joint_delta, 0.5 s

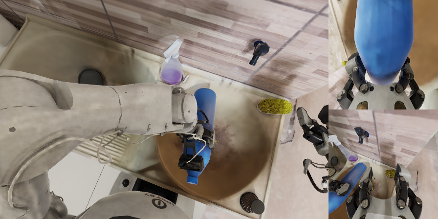R joints -69 47 73 -126 34 -9 -6, 468 -292 268, 86 40 -31, 42 -91 1, 62. L joints 123 93 -126 -102 52 -13 30, 321 -74 55, -13 -47 -87, -22 87 -44, 98. Camera 231 25 705, 24 9 -97, 34 -94 0

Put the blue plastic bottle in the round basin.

R500500500500500500500499 L632569495587555532434477
